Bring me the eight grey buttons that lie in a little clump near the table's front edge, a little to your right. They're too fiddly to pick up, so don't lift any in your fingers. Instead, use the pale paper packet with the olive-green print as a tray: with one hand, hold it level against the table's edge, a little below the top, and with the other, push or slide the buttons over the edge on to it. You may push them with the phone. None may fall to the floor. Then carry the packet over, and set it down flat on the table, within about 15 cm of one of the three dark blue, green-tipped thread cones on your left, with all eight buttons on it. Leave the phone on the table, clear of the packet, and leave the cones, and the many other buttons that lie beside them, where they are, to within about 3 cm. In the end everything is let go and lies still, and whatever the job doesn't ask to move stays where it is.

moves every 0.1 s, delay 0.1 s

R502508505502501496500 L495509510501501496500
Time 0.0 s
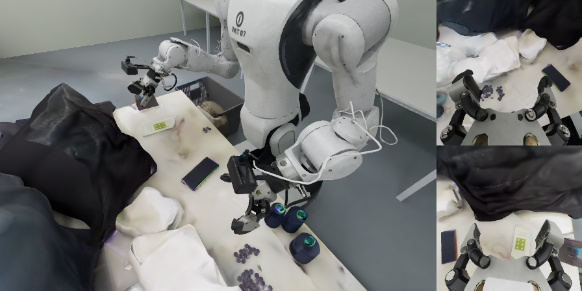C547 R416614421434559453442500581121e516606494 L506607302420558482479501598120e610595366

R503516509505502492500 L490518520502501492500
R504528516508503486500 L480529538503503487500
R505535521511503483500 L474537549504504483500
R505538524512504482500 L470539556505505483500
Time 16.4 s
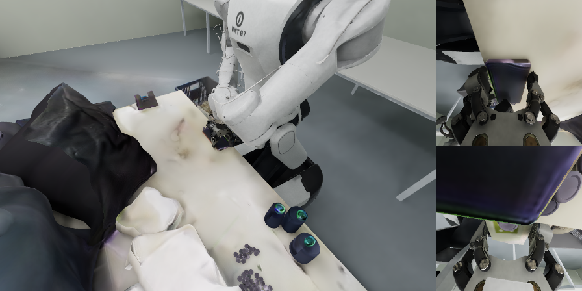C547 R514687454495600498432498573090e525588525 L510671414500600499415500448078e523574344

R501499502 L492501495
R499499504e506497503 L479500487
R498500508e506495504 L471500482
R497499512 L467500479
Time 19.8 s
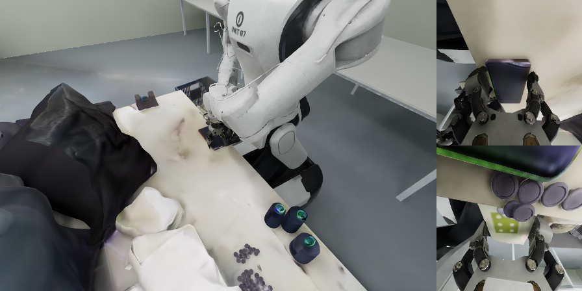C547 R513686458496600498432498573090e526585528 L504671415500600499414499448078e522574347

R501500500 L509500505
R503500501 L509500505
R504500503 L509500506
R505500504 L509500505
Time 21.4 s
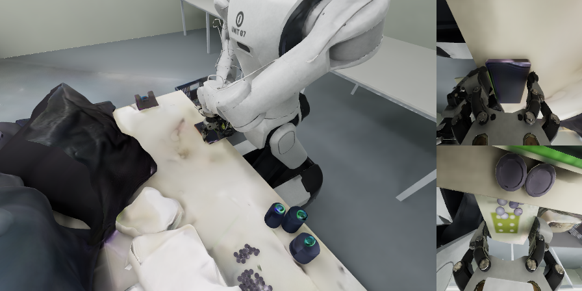C547 R511687465495600498432498573090e524581532 L497671425500600499414499449077e519574357

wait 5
R500500501 L502500501
R499500501 L504500503
R499500501 L506500504
L508500505
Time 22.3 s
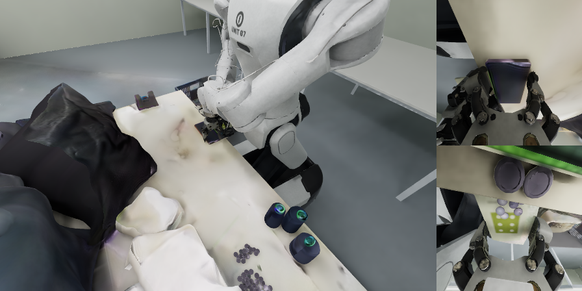C547 R511687465496600498432498573090e524581532 L498671426500600499415500448077e520575358

R501500502 L508500505
R503500502 L509500506
R504500503 L508500505
R503500503 L509499506
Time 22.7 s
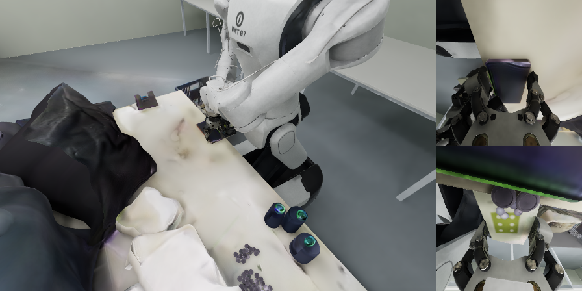C547 R512687465496600498432498573090e525580532 L501671427501600499415500448077e520575358

R502500502 L502499500
L495499496
R503500502 L481499484
R506500504 L470498477499500500490
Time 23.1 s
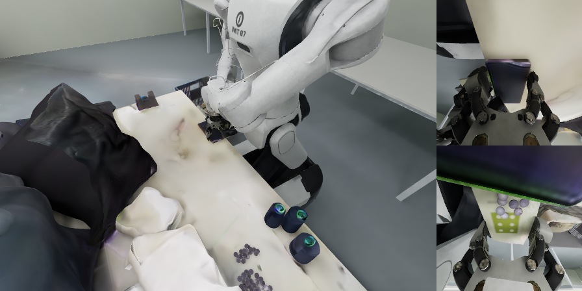C547 R512687466495600498432498573090e525579533 L500671426501600499414501449077e519575357

R511499507 L460498468
R514498509 L457498466
R512487507 L454498462
R508476505 L454497463499499500490
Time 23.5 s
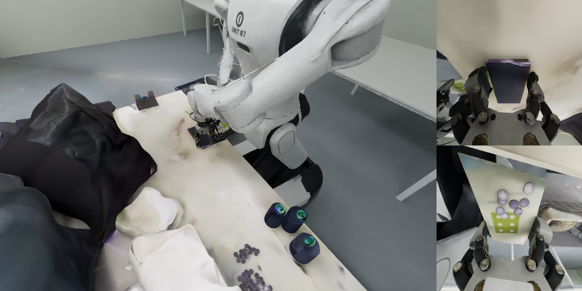C547 R517685469496600498432498573090e525576535 L484671413502600498413501450077e518571353

R503468501500500499500 L455498465e498497499
R502464501 L457498467e499499502
R500463500500500499500 L466500475
R501465500e499483509 L470501480501499502490
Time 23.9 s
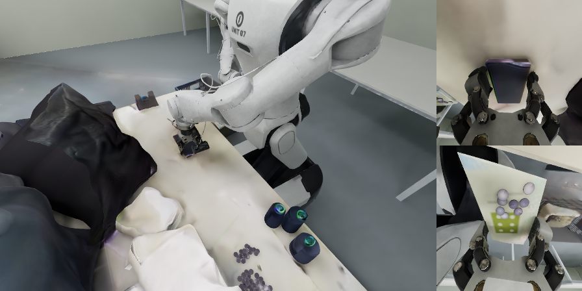C547 R518671469497600499432499573090e523570539 L469671400502600498414501449077e517570353

R500475500e505488505 L478501488
R501483500500500499500 L484501490
R501492500 L492499497
R500498500 L496499500
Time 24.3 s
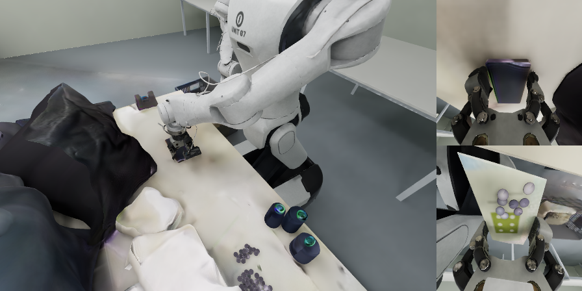C547 R518663469498600498432500573090e522566541 L462671396501600499414500449077e516569354

L498499501
L498499501
L499499501
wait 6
R492500492500499500500 L500500500501500500528
R484500485501497500500 L500500500501500500528
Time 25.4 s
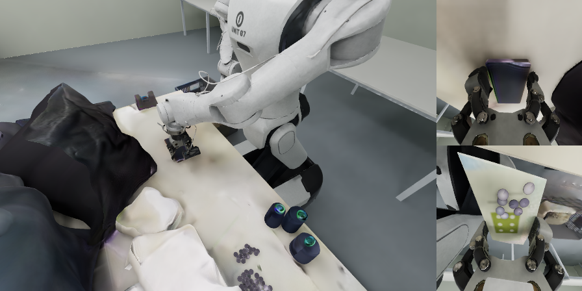C547 R518663469499600500431499573090e521568540 L462671397500600499414500449080e516569354

R469499470500494501500 L500494499500499500524
R461499462499493500500 L501489499500499500507
R455499458498493501500 L504481494500503500500
R456499460498493502500 L508476488500506500500
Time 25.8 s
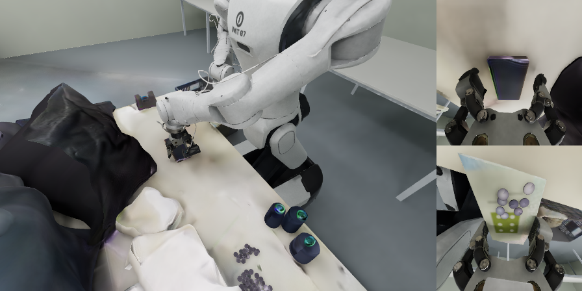C547 R505663457500600500425500566090e518580532 L463667396500600499413500450104e517566349

R461499465499493502500 L518477474500512500500
R464499470499493501500 L528481463501518500500
R472499472499494501500e471516477 L537485450500522500500e526482440
R478499473499494501500e461509480 L541487446500525500500e532478441
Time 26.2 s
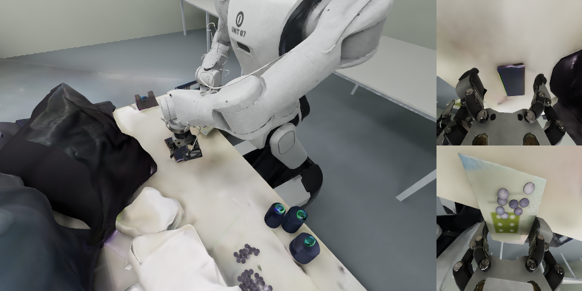C547 R493663445500600499419500559090e508590521 L472658382499600499404499472104e522559332

R488499471500494501500 L544490445501524499500
R492499469500495502500 L544492443500522499500
R497499465500495502500 L544496442500519499500
R500499463500495501500e454499464 L545499443500517499500
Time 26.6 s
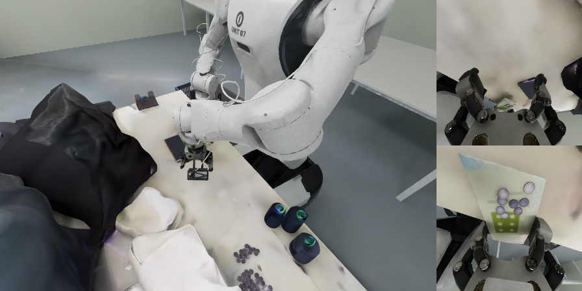C547 R491664433500600500416500554089e492593511 L487655359499600501400499505104e537550312

R501498458499495501500 L546500443500517499500
R502498453499495501508 L547501443500516499500e542471475
R507499449500496501500e469499443 L545501445500515498500e537468481
R507499446500496502500 L544500445499515498500
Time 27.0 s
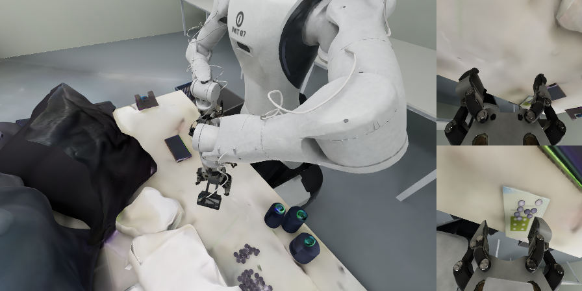C547 R494664415500600500413500549087e480593492 L504655337499600501405499530104e553542301

R507498444499495502500 L532500459499510499500
R509499445499496501500 L524501474500505499500
R509499446500496500500 L511500489e499486500
R510499446500496500500e503494443 L506500496e491487502
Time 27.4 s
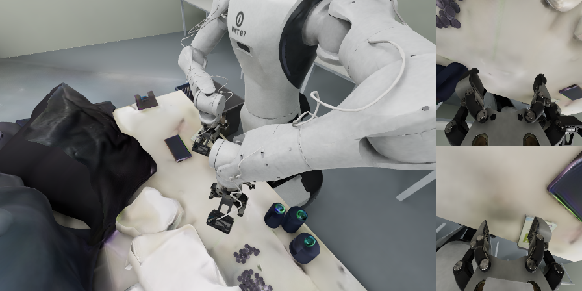C547 R498664394500600499410500544087e476593469 L513655325499600501408499540104e562535298

R508501447500497501500 L502500498
R508503449 L502501499
R506509462501499500500 L503501500
R504512473e510493470 L503501500e492494502
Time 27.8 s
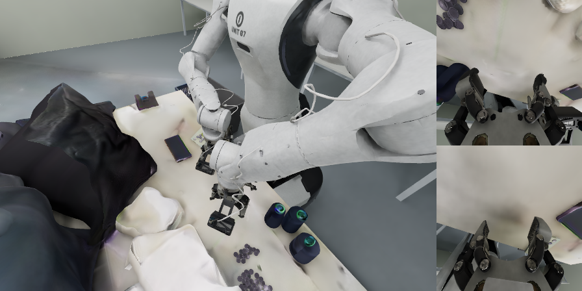C547 R502665374499600500409499541087e480592451 L513655325499600501409499541104e559532298

R501516487e504494483 L502501500e490492502
R498516495
R498512501
R501507501
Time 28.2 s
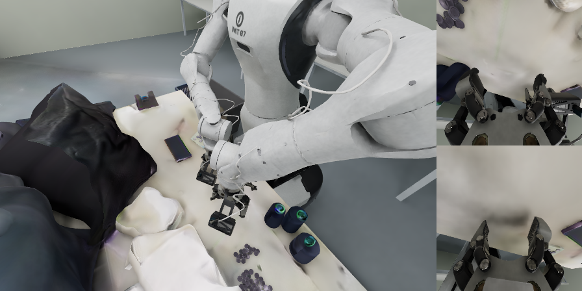C547 R501671371499600500409499541087e482591445 L513655325500600501409500541104e558531299

R502503500
Re497497497 Le494495502
Re497497498 Le494496502
R497500499
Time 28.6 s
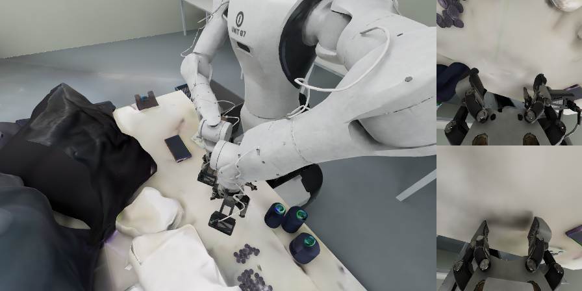C547 R502672371499600500409499541087e482591445 L513655325500600501409499540104e557530299

R498500499
hold
hold
hold
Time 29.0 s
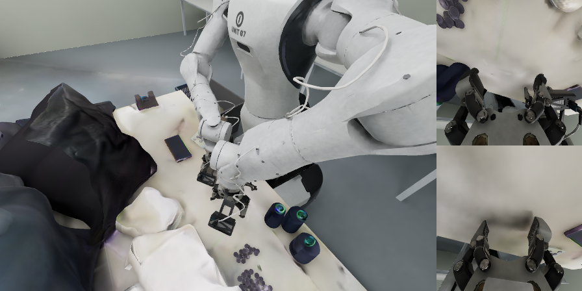C547 R502672371499600500409499541087e482590445 L513655325500600501408499540104e557530299

R500492500500500499523
R500485500500500499523
R495476503500501500515
R491470507499501501500
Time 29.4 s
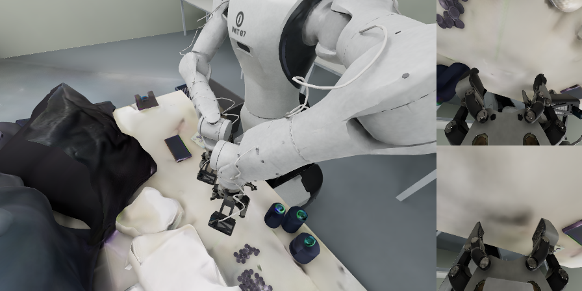C547 R502667372500600501409500541109e478588447 L513655325500600501408499540104e555530299

R478470518497503502500e466483522 L497500513e487498504
R469472528495504503500e461481535 L493500527500501500500e479500507
R455476541495506504500 L489500549500503499500
R454477546494507504500 L485500564
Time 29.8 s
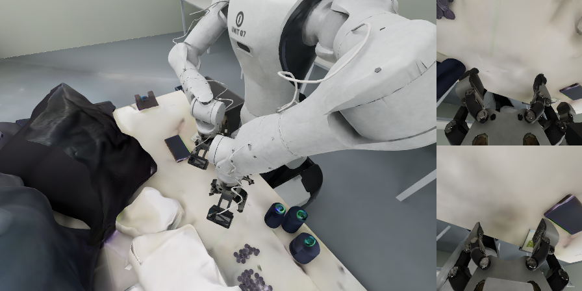C547 R491655382497600495411500546109e467583460 L511655334500600499408500540104e548531302

R452479549494508504500 L483500574501504500500
R454479550494508504500 L483500573501504501500
R456481553495510503500 L483500573502503500500
R458484555496511503500 L483499573502503500500
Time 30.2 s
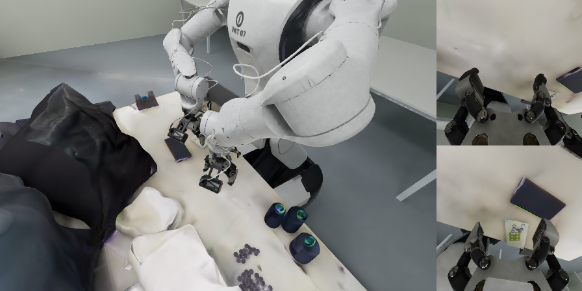C547 R472647401490599487418499557109e461577486 L505655362501600500409501542104e533538312

R460487557497512504500 L482500571501503501500e458516542
R461487558497512504500 L483502571501503501500e461517546
R461487558497512503500 L485504571501504500500
R460487558497513503500 L486506572501503500500
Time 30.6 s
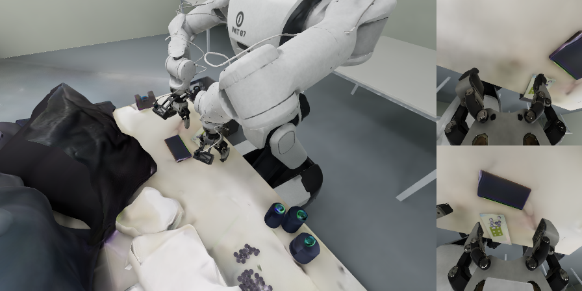C547 R455641423483597484428499570109e466567511 L498656390500600500411500546104e518545330

R460487559497513504500 L487507572501503500500
R460487559497512504500 L488508572501503500500
R461487558497512504500 L489508569501503500500
R462488556498512504500 L489507567501503500500
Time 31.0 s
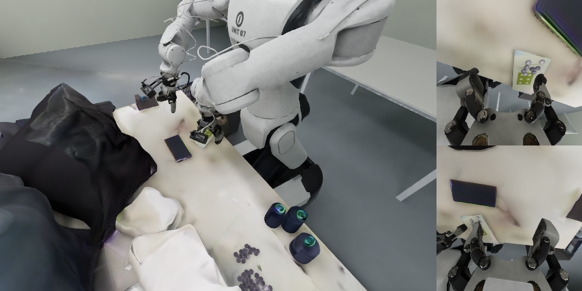C547 R439636445475595482441500581109e474554529 L493659417500600500413500550104e510553351

R472492543499509503500 L492505549
R481495530500506502500 L495503533501501500500e505519525
R493498514 L497502514e505514509
R497500507 L501500508
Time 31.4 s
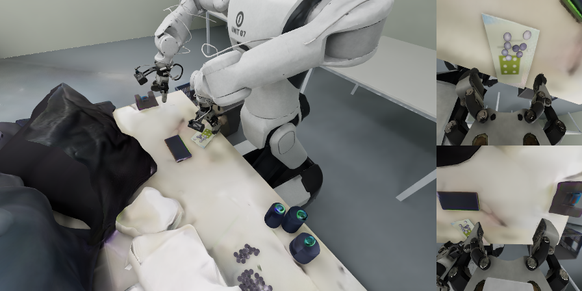C547 R431633457470594483449500586109e480544535 L491661431500600500414500552104e510559364

R501501502 L500500502
R500501502
R501501502
R501501502 L501499502
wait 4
L498507501
L497514502
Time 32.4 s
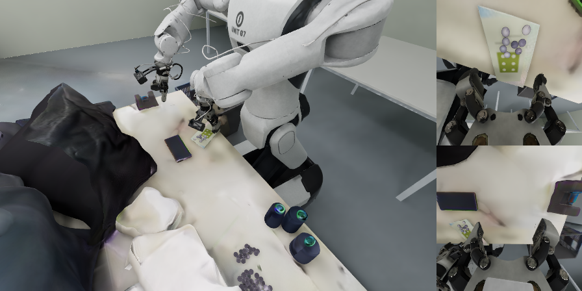C547 R431633458471594483449499586109e480544535 L491661432500600501414500552104e511561365

L498521501
L499525501499499500500e510521509
L500520499e510520505
L502513501
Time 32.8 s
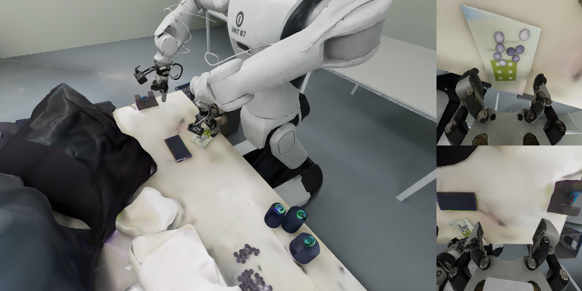C547 R431633458471594483449499586109e480544535 L490670433500600500414500551104e513566368

L500505500
hold
hold
hold
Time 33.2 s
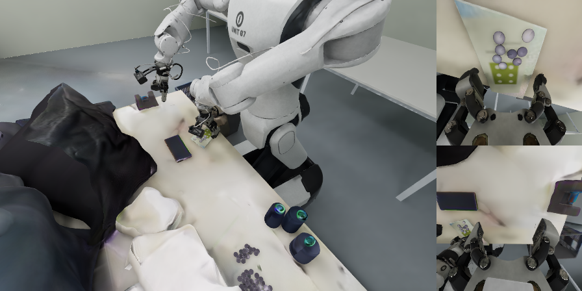C547 R431633458471594483449499586109e480544535 L490671433500600501414500551104e514568368

L501502499500500500495
L501503499500500500495
L500504499500500500495
L499504499
L500504499
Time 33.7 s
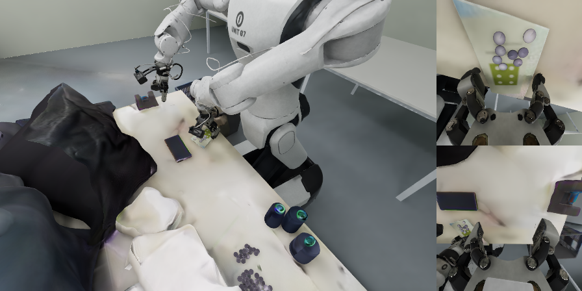C547 R431633458471594483449499586109e480544535 L490672433500600501414500551098e515569368

L500504500e505509500
L500504500e506509499
L500500500500500500500
L500500500
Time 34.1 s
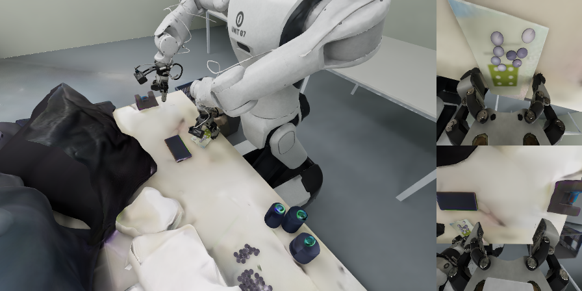C547 R431633458471594483449499586109e480544535 L490672433500600500414500552100e515570369

L500499500
L500499499
hold
hold
L499499499500499500495
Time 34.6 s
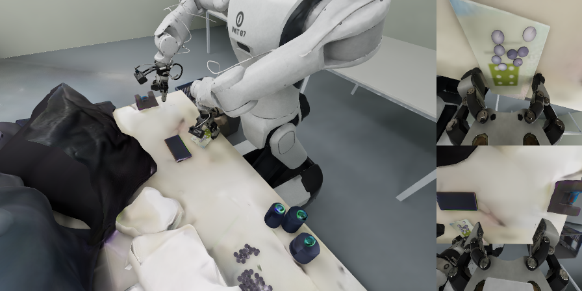C547 R431633458471594483449499586109e480544535 L490672433500600501415500552098e515570368

L499498499500499500495
L499498500500500500495
L499499500500500500495
L500500500500500500495
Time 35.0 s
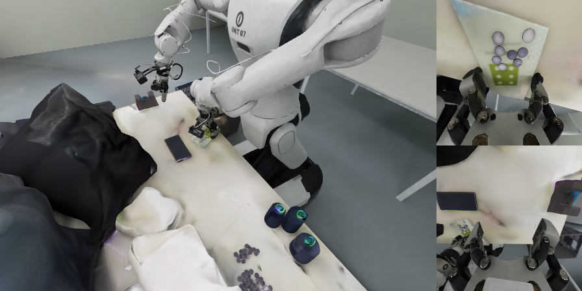C547 R431633458471594483449499586109e480544535 L490672433500600500414500552092e515570368

L500500500500500500495
L500500500500500500495
L500500500500500500495
L500500500500500500495
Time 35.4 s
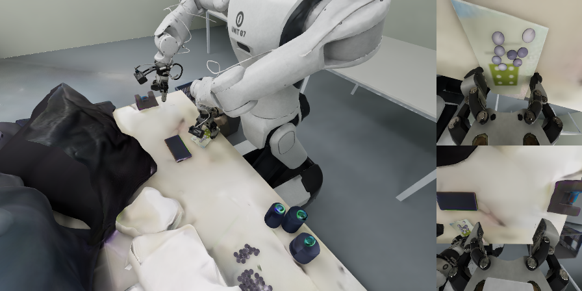C547 R431633458471594483449499586109e480544535 L490672433500600500414500552090e515570368

L500500500500500500508
L500495500
L500490500
L499483500499500501500
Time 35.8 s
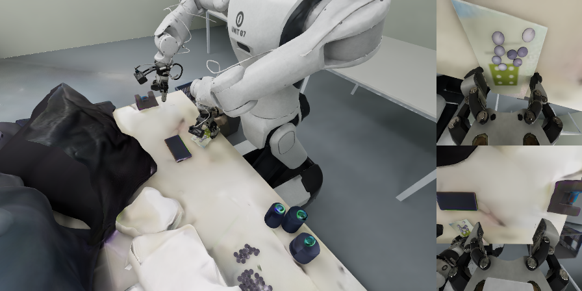C547 R431633458471594483449499586109e480544535 L490670433500600500414500552090e515569367

L500478499
L504480491499501501500
L507485481
L512492467499502500500
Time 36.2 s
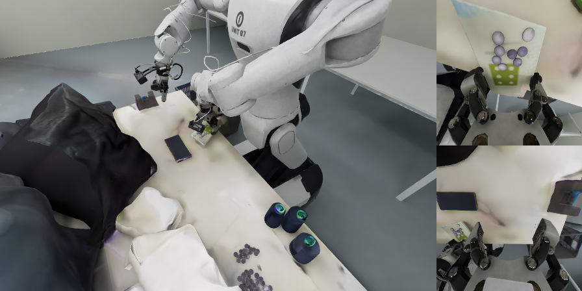C547 R431633458471594483449499586109e480544535 L491663429499600499415500552090e514566360

L517496459500503500500
L519499452500503500500
L522500451500503500500
L522500451499503500500
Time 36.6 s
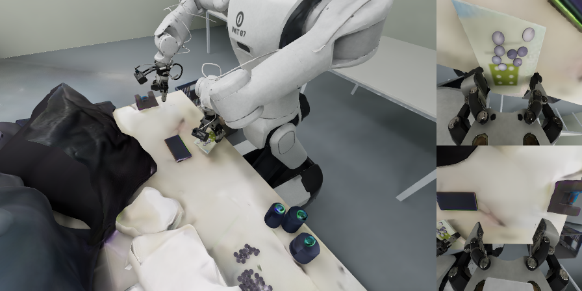C547 R431633458471594483449499586109e480544535 L498662412498600499417499555090e516562344

L523501452499503499500e510480462
L522501452500503499500e511477464
L520500449499504500500
L522500449499503500500
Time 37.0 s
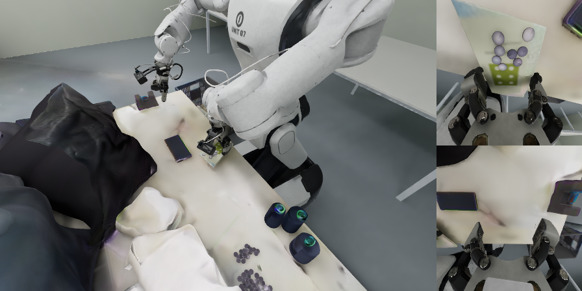C547 R431633458471594483449499586109e480544535 L506662393499600499419499559090e521555329

L523500451500503499500
L523500451500503499500
L522500450499503500500e521476472
L523501450e521474475
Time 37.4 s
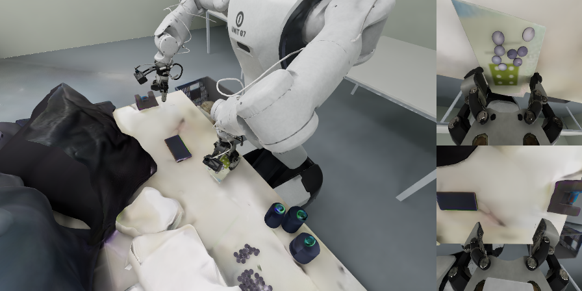C547 R431633458471594483449499586109e480544535 L514662374498600500422499563090e531547315

L523500449499502499500
L523500450499503499500
L523501450
L523503453500501499500
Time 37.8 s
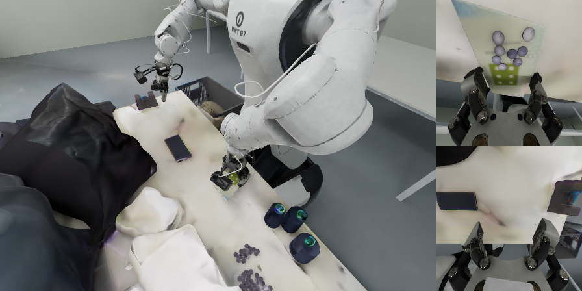C547 R431633458471594483449499586109e480544535 L522662354498600499425499566090e540539307

L524505455
L519510466
L514515475500500498500
L508517487
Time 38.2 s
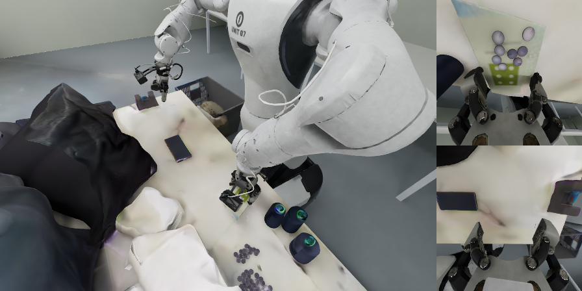C547 R431633458471594483449499586109e480544535 L528665341499600500426499567090e547536302

L505518493
L503513500
L502508501
L500503501
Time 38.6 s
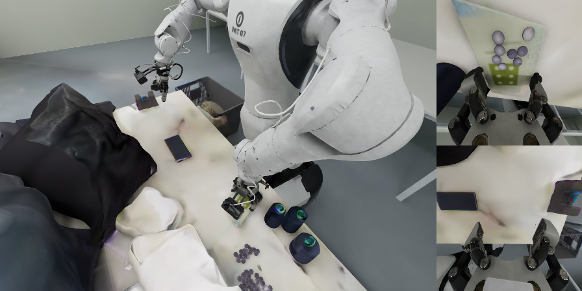C547 R431633458471594483449499586109e480544535 L530671339500600500426500567090e546538303

hold
hold
hold
L499500500500500500520
L499500500500500500520
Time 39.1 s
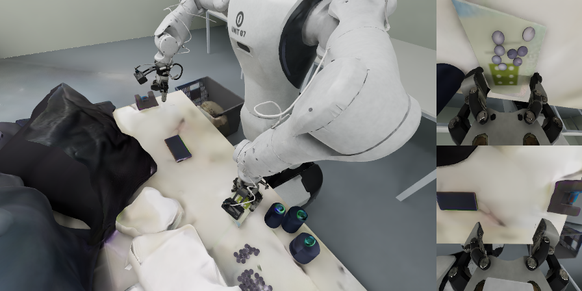C547 R431633458471594483449499586109e480544535 L530671339500600500426500567095e546539303

L500500500500500500514
hold
hold
hold
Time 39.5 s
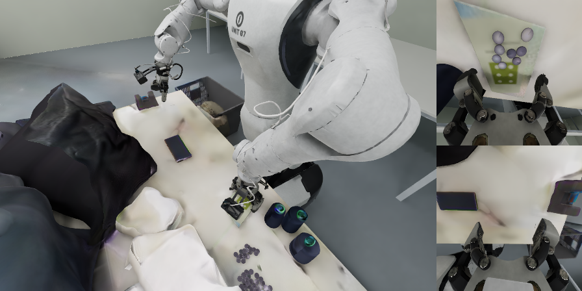C547 R431633458471594483449499586109e480544535 L529671339500600500426500567109e546538303

hold
L500495500
L500490500
L498482499
L497476498
L489471496
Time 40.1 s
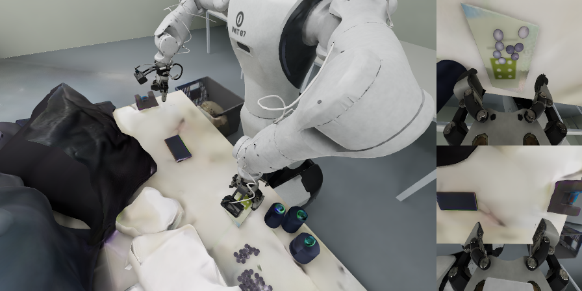C547 R431633458471594483449499586109e480544535 L529664339500600500426500567109e548533302

L484469494
L477469491
L473469491
L477476493
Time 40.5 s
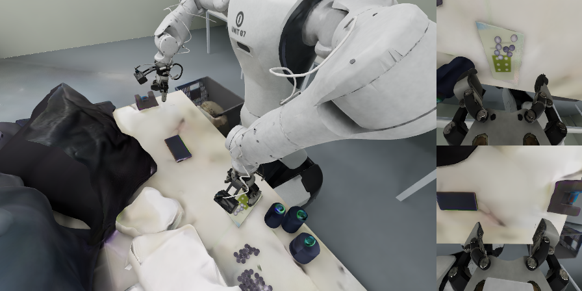C547 R431633458471594483449499586109e480544535 L521653337501600500426501567109e550525302

L483483495
L493492498
L496497499
hold
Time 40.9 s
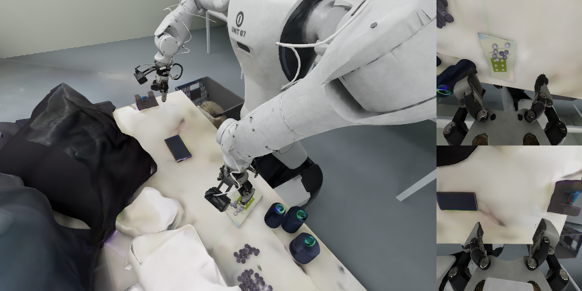C547 R431633458471594483449499586109e480544535 L517648336500600500426500567109e550521302

hold
hold
hold
hold
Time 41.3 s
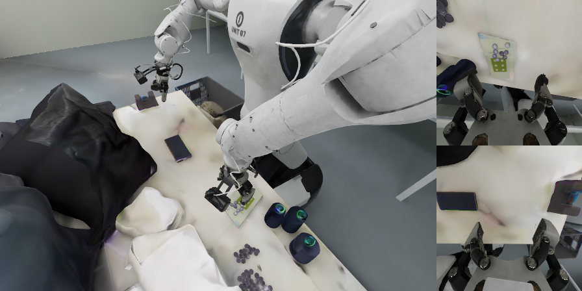C547 R431633458471594483449499586109e480544535 L517648336500600500426500567109e550521302

hold
hold
hold
hold
